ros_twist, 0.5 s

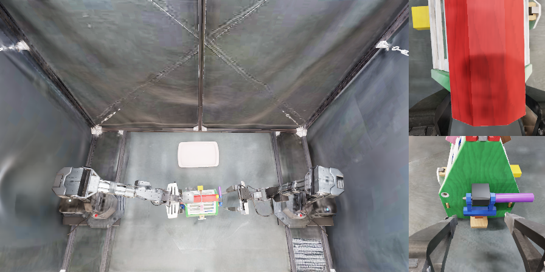R 17 -120 72, -6 90 -42, 100 7 0, 61. L 3 85 67, 3 -41 -91, -100 -6 0, 60. Camera -208 8 1243, 44 -2 -90, 0 -100 3

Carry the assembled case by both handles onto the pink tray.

right_twist: {linear: {x: -0.002, y: 0.021, z: -0.011}, angular: {x: 0.00, y: 0.00, z: 0.00}}
right_gripper: {position: 0.062}
left_twist: {linear: {x: 0.001, y: 0.000, z: 0.001}, angular: {x: 0.00, y: 0.00, z: 0.00}}
left_gripper: {position: 0.061}
